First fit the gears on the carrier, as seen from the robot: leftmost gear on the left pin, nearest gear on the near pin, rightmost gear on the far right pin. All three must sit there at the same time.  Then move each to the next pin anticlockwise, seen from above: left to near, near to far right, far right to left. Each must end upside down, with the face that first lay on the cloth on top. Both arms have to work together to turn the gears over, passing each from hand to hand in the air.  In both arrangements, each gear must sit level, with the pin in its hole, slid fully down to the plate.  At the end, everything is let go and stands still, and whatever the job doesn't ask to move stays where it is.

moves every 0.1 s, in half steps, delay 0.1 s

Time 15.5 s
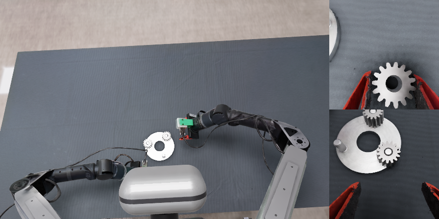C567 R512779340436576497495500600062 L475795292564577500500500400042

L504422502
L515418521
L524428539504498498490
L550450573504496498490
L577466592504498496490
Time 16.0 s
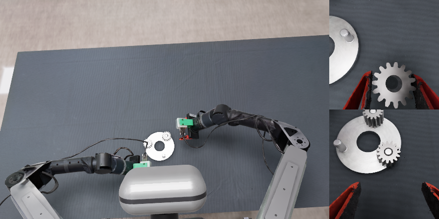C567 R512779340436576497495500600062 L477782297563578501503499400042

L581486597502496496490
L578494582
L559508547
L543516522502500496490
L526516505
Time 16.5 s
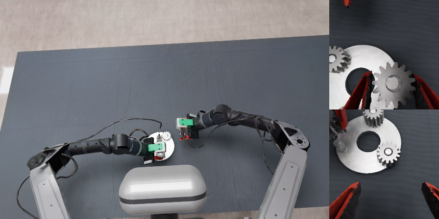C567 R512779340436576497495500600062 L491782315563577504506500400042

L516514499
L510504499
L508496500
L508494500
L506494500
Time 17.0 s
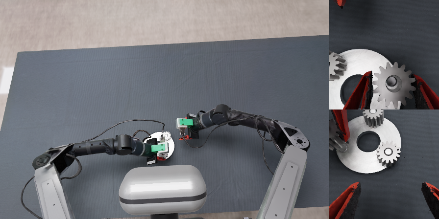C567 R512779340436576497495500600062 L493785315564577503506499400042

L506494498
L504496498
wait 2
L500500500
L498504498
L498510498
L498516498
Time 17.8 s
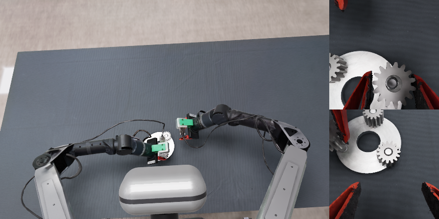C567 R512779340436576497495500600062 L494785316565576504506500400042

L498516498
L498514500
L500506498
L500502500
hold
